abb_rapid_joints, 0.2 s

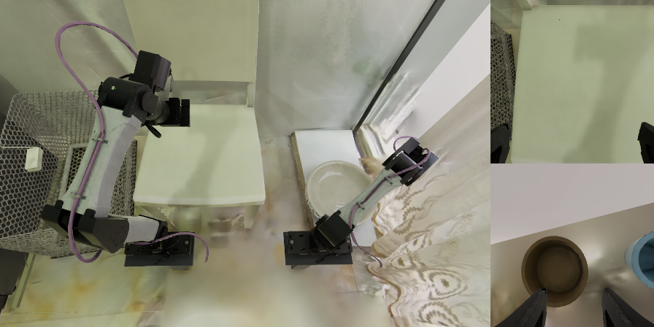R joints -52 163 95 5 15 49, 297 -693 127, 8 -51 -86, -96 20 -20, 38. L joints -17 75 91 -78 -8 -15, 280 192 628, 48 0 -88, 1 -100 0, 90. Camera -172 -3 1232, 46 -2 -89, -1 -100 2
T_ROB_R: MoveAbsJ [-51.7,162.6,95.1,5.1,14.9,49.4], vmax, fine, tool0;
T_ROB_R: g_MoveTo 38.2;
T_ROB_L: MoveAbsJ [-16.5,75.4,91.3,-78.1,-7.8,-14.9], vmax, fine, tool0;
T_ROB_L: g_MoveTo 89.6;

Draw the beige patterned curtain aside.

T_ROB_R: g_MoveTo 37.7;
